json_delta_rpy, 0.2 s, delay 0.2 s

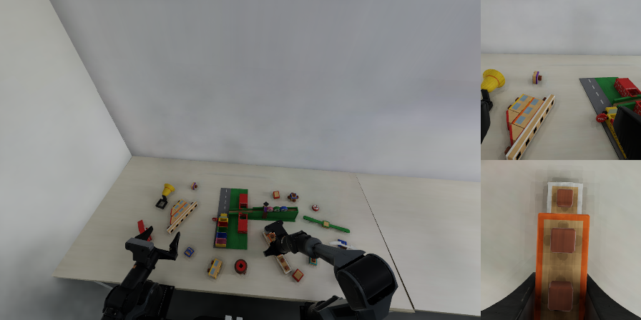R 229 -164 45, 25 15 -96, 52 -86 0, 31. L 170 272 214, 97 -11 -20, -11 -99 1, 100. Camera -93 -7 906, 69 4 -72, 10 -99 3

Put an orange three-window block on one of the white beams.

{"right": {"position": {"x": 0.2, "y": 0.4, "z": 0.8}, "rotation": {"roll": 0.2, "pitch": 0.0, "yaw": -0.5}, "grip": 0.00}}
